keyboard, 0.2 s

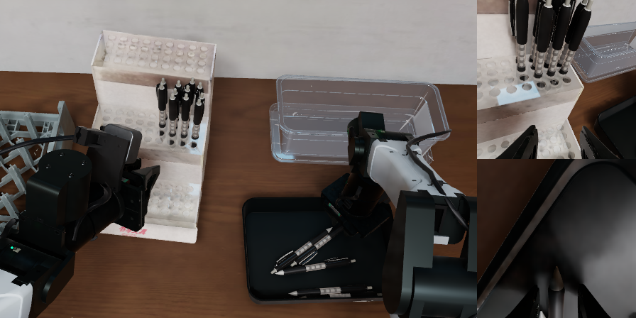R 265 862 421, 0 100 -1, 63 -1 -78, 24. L -70 658 397, 48 40 78, 87 -20 -44, 28. Camera 879, 8 84 54, 100 -9 0

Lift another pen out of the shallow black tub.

R> x1 L> d17 f13 s45 k5 q7 l15 x1
